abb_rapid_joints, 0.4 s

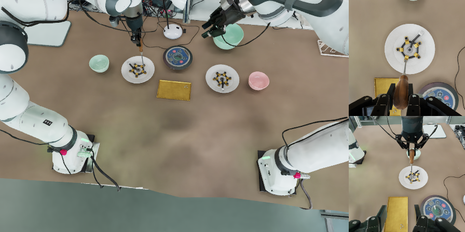R joints 34 -5 -1 -118 50 128 -84, 452 -86 419, -2 71 -71, 100 2 0, 49. L joints -16 4 -17 -114 1 119 -124, 482 223 289, 1 -1 -100, 100 1 1, 24. Camera -230 -12 1044, 40 3 -92, 9 -100 1
T_ROB_R: MoveAbsJ [33.7,-5.1,-1.2,-118.2,49.9,128.1,-84.5], vmax, fine, tool0;
T_ROB_R: g_MoveTo 48.7;
T_ROB_L: MoveAbsJ [-16.0,4.3,-17.4,-114.3,1.4,118.6,-123.6], vmax, fine, tool0;
T_ROB_L: g_MoveTo 23.8;

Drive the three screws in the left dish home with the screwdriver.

T_ROB_R: g_MoveTo 48.5;
T_ROB_L: MoveAbsJ [-15.6,5.5,-18.0,-112.8,1.7,116.9,-65.8], vmax, fine, tool0;
T_ROB_L: g_MoveTo 0.0;
